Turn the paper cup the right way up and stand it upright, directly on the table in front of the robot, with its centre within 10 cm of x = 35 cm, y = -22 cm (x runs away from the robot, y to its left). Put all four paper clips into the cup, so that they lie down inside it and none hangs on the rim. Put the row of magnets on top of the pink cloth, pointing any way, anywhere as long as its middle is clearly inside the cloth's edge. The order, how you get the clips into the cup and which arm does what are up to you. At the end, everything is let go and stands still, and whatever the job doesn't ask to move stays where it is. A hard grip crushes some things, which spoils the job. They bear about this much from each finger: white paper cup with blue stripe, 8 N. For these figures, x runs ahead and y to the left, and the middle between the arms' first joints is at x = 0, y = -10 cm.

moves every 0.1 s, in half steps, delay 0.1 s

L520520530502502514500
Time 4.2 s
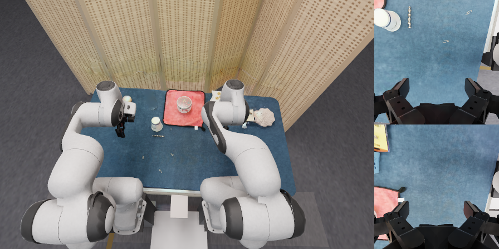C560 R544736379500600499503499400085e545650262 L418738378498600498502498400085e420650262

L539542559500502528500
L556562586500502541500
L564580602497502549500
L569588614494504549500
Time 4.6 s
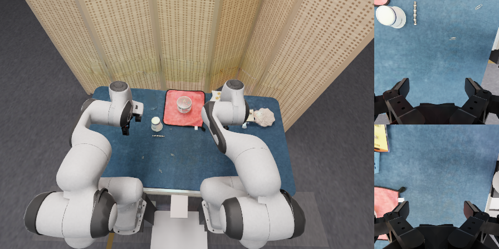C560 R544736379500600499503499400085e545650262 L422741384485599502501502400085e422648268

L567588621493502548500
L565588625493502545500
L562586628495500544500
L562588625496500542500
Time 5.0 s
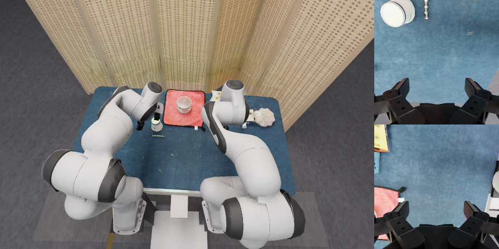C560 R544736379500600499503499400085e545650262 L433752398459591503498502400085e427643293

L560586619495498544500
L561594613496498542500
L561600608498498541500
L552610584497498531500
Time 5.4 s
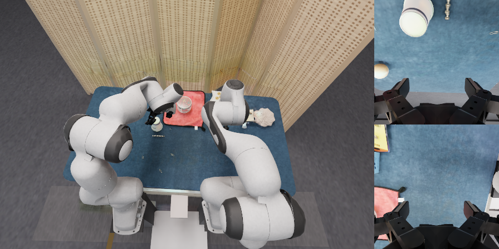C560 R544736379500600499503499400085e545650262 L441762413440580504496502400085e428647322

L541614565498496525500
L523592543498496517500
L507566533499496514500
L499532524501498510500
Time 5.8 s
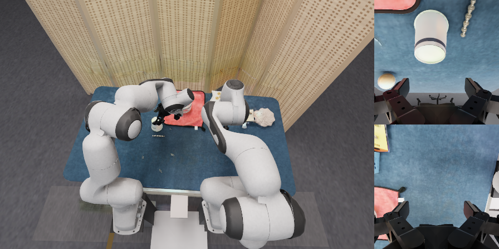C560 R544736379500600499503499400085e545650262 L448778421432573502496499400085e431658344

L497508518502498509500
L496496514502498506500
L496496508502500506500
L497498505502500506500
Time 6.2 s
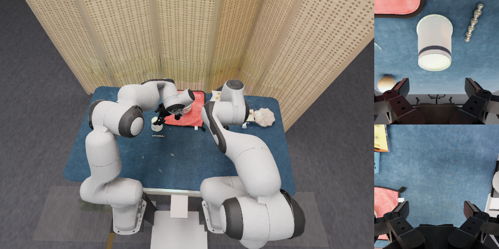C560 R544736379500600499503499400085e545650262 L448781423431573502497499400085e432661348

L495500504502500506500
L495502504
L498502504
L500504503
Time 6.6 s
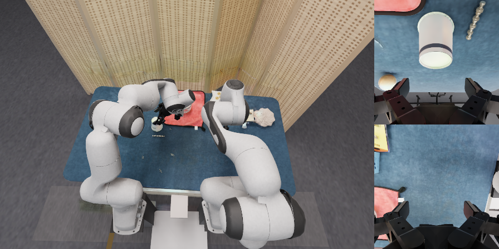C560 R544736379500600499503499400085e545650262 L447780423430571502496500400085e433661347

L500504503
L501506502
L501504502
hold
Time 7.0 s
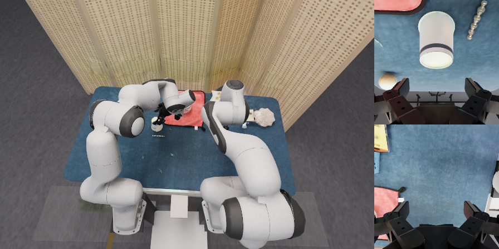C560 R544736379500600499503499400085e545650262 L447780424429571502497500400085e433662348

hold
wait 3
L490522501
L480544501
L472566500
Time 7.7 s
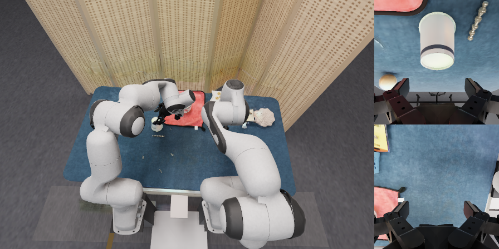C560 R544736379500600499503499400085e545650262 L447781424429570502497500400085e433663349

L469582500
L475582498
L479572497
L486552496
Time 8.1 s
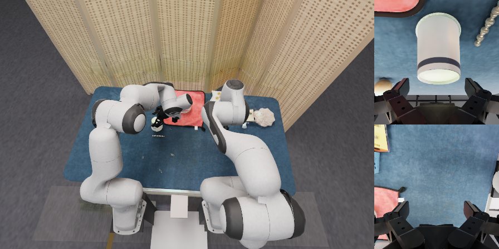C560 R544736379500600499503499400085e545650262 L442791424428569501498500400085e433666353

L490536498
L496522498
L499514498
L502508499
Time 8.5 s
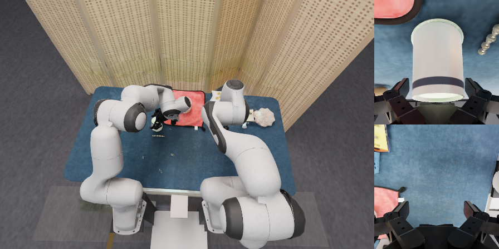C560 R544736379500600499503499400085e545650262 L440796424428569501498499400085e433669356

L502508499
L502506499
L502506499
L502506499
L500506497
L498502494
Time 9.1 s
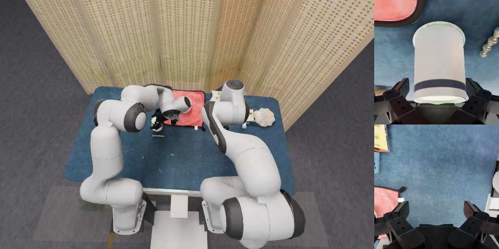C560 R544736379500600499503499400085e545650262 L441797425429570502497500400085e432669356

L498500494
L497496497
L499494498
L497492500
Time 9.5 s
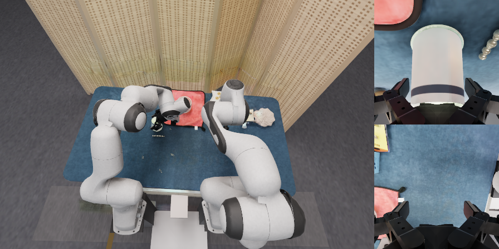C560 R544736379500600499503499400085e545650262 L441798424429571502497500400085e432669356

L497492500
L497492500
L497494500
L499496498
hold
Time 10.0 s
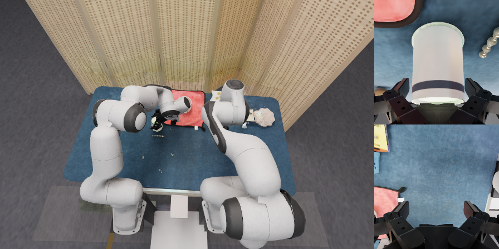C560 R544736379500600499503499400085e545650262 L440797424429571503497500400085e432669355

hold
hold
hold
hold
L500502500500500500471
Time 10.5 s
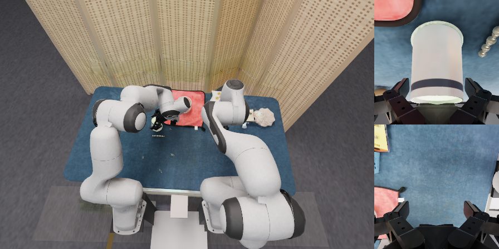C560 R544736379500600499503499400085e545650262 L440797424429571503497500400085e432668355

L500502500500500500471
L500502500500500500472
L500502500500500500486
hold
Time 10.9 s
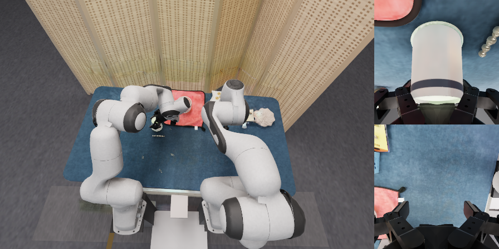C560 R544736379500600499503499400085e545650262 L440797424429571503497500400056e432668355

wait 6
R479510509501500517500 L500474500
R460520518500502534500 L500446500
R441528526500502550500 L506422495498500488500
R432540531499500558500 L510402487496500480500
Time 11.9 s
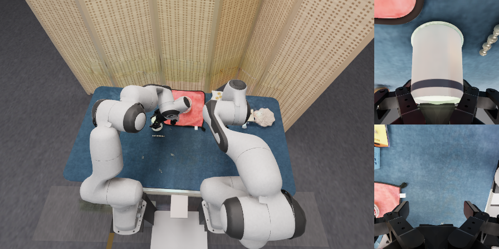C560 R542736380492600500502500400085e546650263 L440795425430571503497501400056e432667353

R429548533497500559500 L519406473494500461500
R426552533497500559500 L522416464493500448500
R426552533496500558500 L524434457494502440500
R426550533496502558500 L520448452496502439500
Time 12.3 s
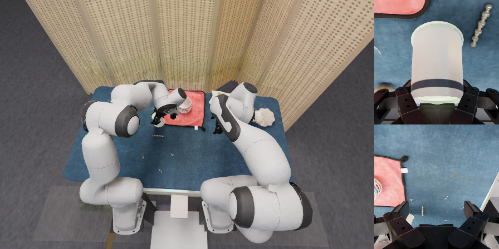C560 R532740385462593501501501400085e552647269 L444784424444583502498501400056e428658344

R429548533496502558500 L522460451496502439500
R430546535498502557500 L526468450496502439500
R432546533498502557500 L530470454496504439500
R433546535499502555500 L531472456497504440500
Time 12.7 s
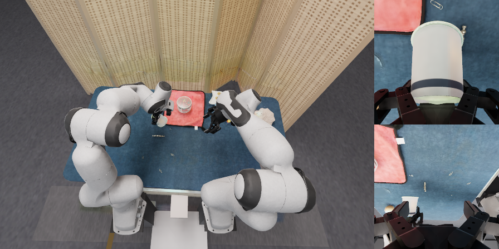C560 R521744389435576501500501400085e556645280 L448779419475597501499500400056e423650331

R434546537499502555500 L532470460500504440500
R433546535496500555500 L533470462500504440500
R434544537496498555500 L533468462500504440500
R435542544496498555500 L535468463501504442500
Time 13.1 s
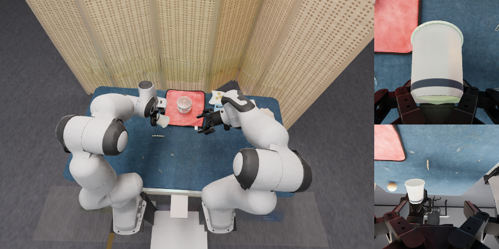C560 R511749392416554503498502400085e556643295 L452776414508600499499499400056e423646322

R433546548498498554500 L536468468503504441500
R433550551498500554500 L538466468501504439500
R424554550498500554500 L539466465500504438500
R415556548498498554500 L542462465499506436500
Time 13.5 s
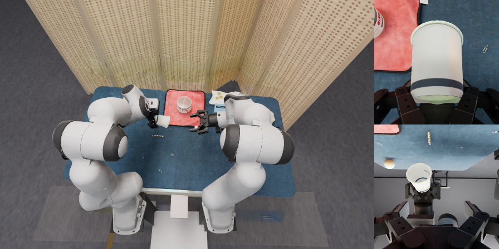C560 R501751396403526504497501400085e548645316 L456774409537593499500500400056e423645316

R411550540499498543500 L541460471501506439500
R406546534499498530500 L541460474501506442500
R425532526500498518500 L537464482503506453500
R443514519500498513500 L534466487503506463500
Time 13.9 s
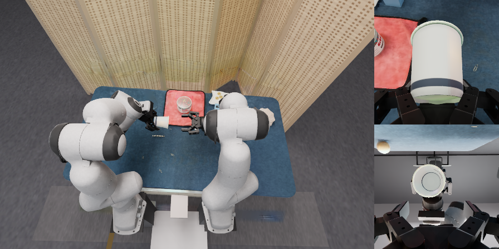C560 R489758400400505503497500400085e538653336 L459771404561580498499498400056e422644315

R469502516502500509500 L530470496504504473500
R485498513502502506500 L530474501505504481500
R493500511 L527476504504504486500
R494502508 L527478504504504486500
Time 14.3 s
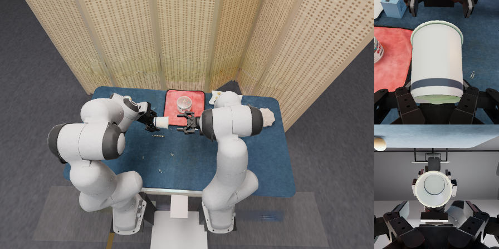C560 R484758402400502502498500400085e536655340 L460770403567574498499498400056e421644316

R495502507 L525478505504504486500
R495502507 L525478505504504486500
R494504505 L519480505505504491500
R495506504 L512484505503504495500
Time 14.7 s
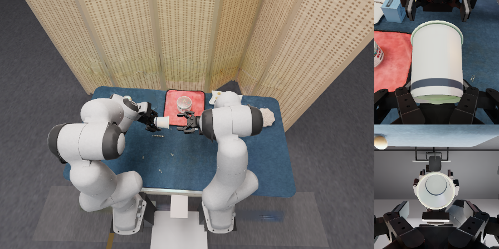C560 R484758402400501503497500400085e536655340 L461769403569572498498499400056e421644316

R496508501 L508488506
R496508501 L504492505
R496504501 L501496502
hold
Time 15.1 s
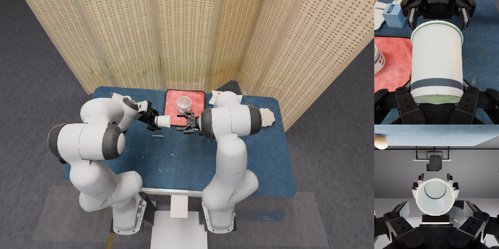C560 R483759402400500503497500400085e535656341 L463767403571571498497500400056e421644316

hold
hold
hold
hold
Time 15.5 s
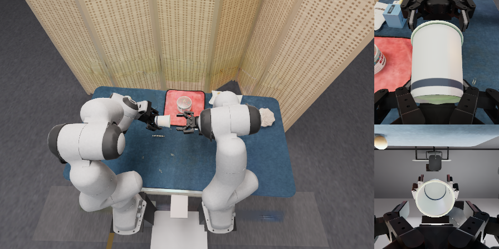C560 R483759403400500503497500400085e535656341 L463767404571570498497500400056e421644315

hold
hold
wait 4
R478494502
R457490505
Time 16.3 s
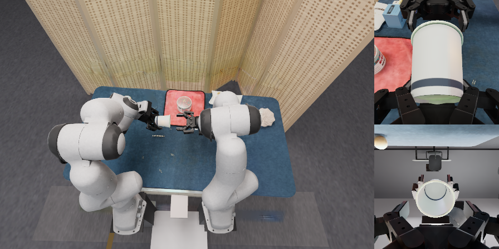C560 R483759403400500503497500400085e534656341 L463767403571571498497500400056e421644315

R439492504
R427494503
R430498504
R439498504
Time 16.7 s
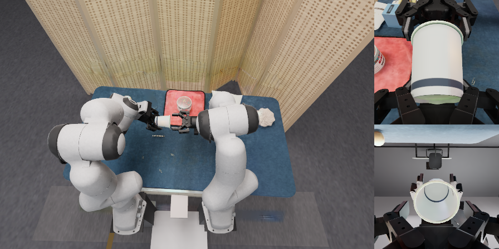C560 R475758403400498503497501400085e532656341 L463767403571571498497500400056e421644315

R451496507
R460496508
R471496509
R477496506
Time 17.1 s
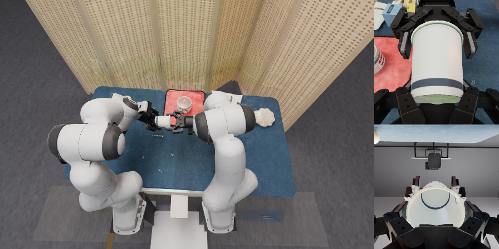C560 R467758403400498502498501400085e530656340 L463767403571571498497500400056e421644315

R487498506
R494498505
R497498505
R498498507
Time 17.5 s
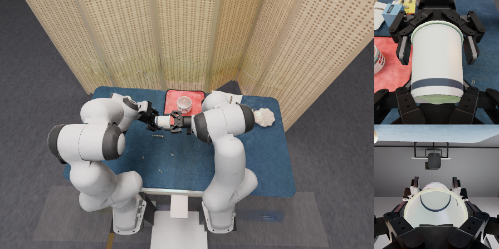C560 R465758403400498502498501400085e529656340 L463767403571571498497500400056e421644315

R498498507
R498496504
R497494500
R499494498
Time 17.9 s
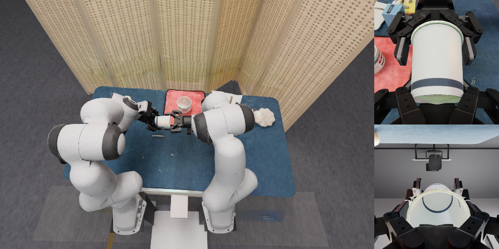C560 R465758404400500503497500400085e529656340 L463767403571571498497500400056e421644315

R499494498
R500498497
R502500496
R502502496
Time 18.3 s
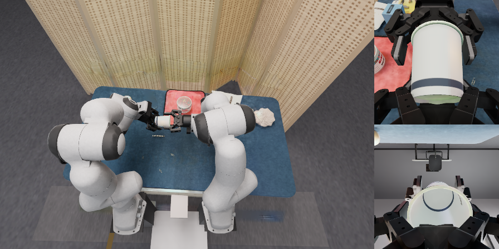C560 R464757404400500503497500400085e529655339 L463767403571571498497500400056e421644315

R502502496
R502502496498500501482
R502502496498500501482
R502502496498500501483
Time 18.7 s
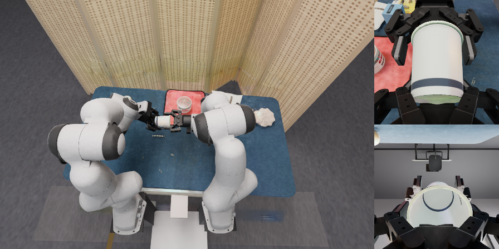C560 R464757404400500503497500400077e529655339 L463767403571571498497500400056e421644315

hold
hold
hold
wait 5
L500500503500498500523
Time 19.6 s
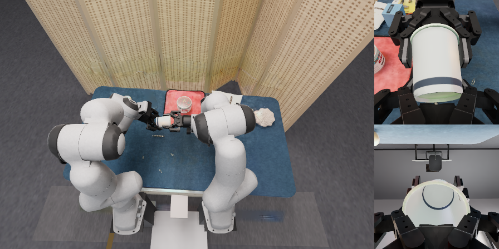C560 R464758404400501503497500400067e529655339 L463767403571571498496500400056e421644315

L500500503500498500523
L500500503500498500523
L501500502500500500512
R503500503
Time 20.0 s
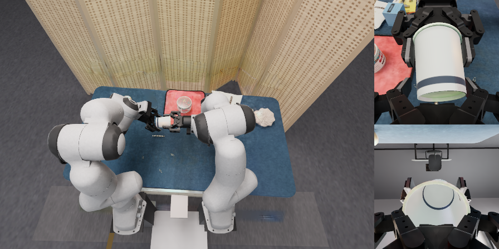C560 R464758403400500503497499400067e529655339 L462767403570571498497500400079e421644315

R501500504
R501500504
R501500504
R501500504
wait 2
R520500502 L478490502
R537500501 L456480503
R557506494501498486500 L434470502
R571514482501498473500 L422460500
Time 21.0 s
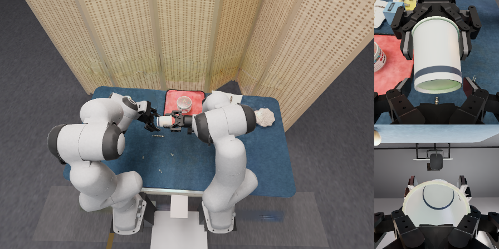C560 R467757405400500504496499400067e530655339 L460767404570572498497500400080e421644315

R574520470500496453500 L441488497499502524462
R568516459497496440500 L466520497500502550462
R561508452496496433500 L493552498502504571462
R557500447498498432500 L512572495505504581476
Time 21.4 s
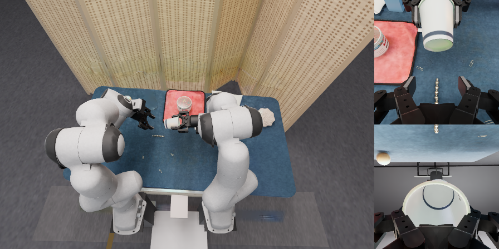C560 R478763404402521504496499400067e535652333 L450767405558581498497499400058e422644312

R555502444499498430500 L518596490505506584491
R556506443499498430500 L510604487504504577500
R540504454500498450500 L505592491504504554500
R539508457503496451500 L503604497500502534500
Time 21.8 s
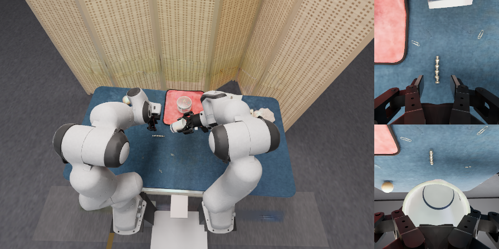C560 R487765399415552503496498400067e542645317 L452777404516599500495501400041e425644313

R546516459501496445500 L497614503497502521500
R556524458500496435500 L495606504496500514500
R556520458502498431500 L498592501495500507500
R558514460504498429500 L501564504494500502500
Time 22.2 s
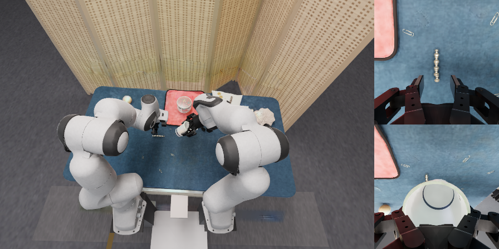C560 R494769394432574500496497400067e545643308 L452789404500600502493502400041e423647323

R559514461505498431500 L501538507
R564518465506498432500 L499520508
R570526468506498432500 L498512507
R571548470506498432500 L497512505
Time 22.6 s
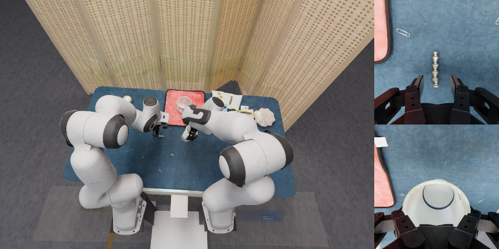C560 R502772389463593497497495400067e546642301 L453794404500600501493501400041e422649329

R568566472507498434500 L497514503
R551598481509498448500 L498514501
R534626490508496462500 L500512500
R517618502506496479500 L502506499
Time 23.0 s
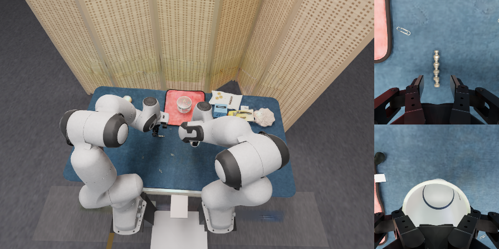C560 R512781383493600498495498400067e543642301 L452795404499600501493501400041e421649330

R506598508502494490500
R499568514502494496500
R495542519503494497500 L500496500
R492524525506494498500 L499496498
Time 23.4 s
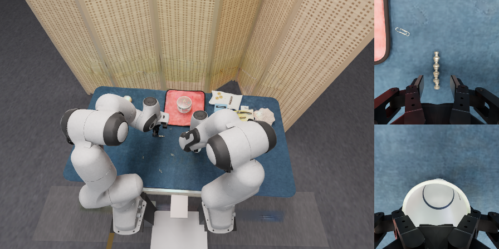C560 R514796381499600497494497400067e538644314 L452796404500600500493500400041e421650332

R489514527507494499500 L499496498
R489510525507494499500 L497496497
R491510523507494499500 L497496497
R489510522506494498500 L497496497
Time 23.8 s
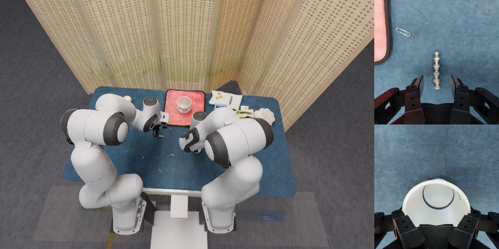C560 R514798381499600497494497400067e537645317 L453796404500600500493500400041e421650332

R489510522506494498500 L497496497
R489508522506494498500 L497496497
R489506522507496499500 L497496497
R489506522507496499500 L497496497
